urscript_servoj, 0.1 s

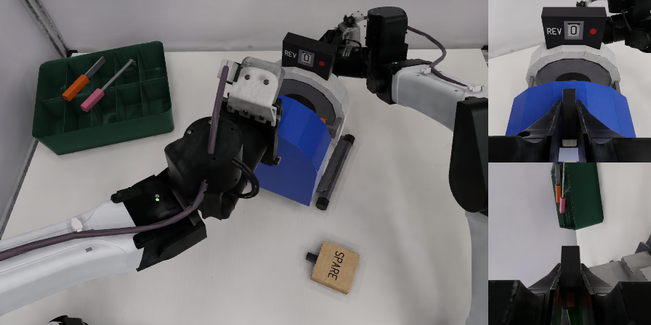R joints 12 135 100 10 -51 70, 529 -32 158, 39 88 -26, -10 -24 -97, 16. L joints -54 82 54 21 -31 -3, 331 0 279, 92 -39 -8, -39 -92 1, 12. Camera -3 6 703, 50 7 -86, 4 -100 -5
servoj([0.2181, 2.3541, 1.7462, 0.1713, -0.8952, 1.2291]) # right
rq_move(207) # right
servoj([-0.9371, 1.4336, 0.9452, 0.3722, -0.5344, -0.0549]) # left
rq_move(219) # left

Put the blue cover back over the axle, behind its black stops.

rq_move(245) # right
servoj([-0.9372, 1.4549, 0.9652, 0.4014, -0.5274, -0.0361]) # left
rq_move(255) # left
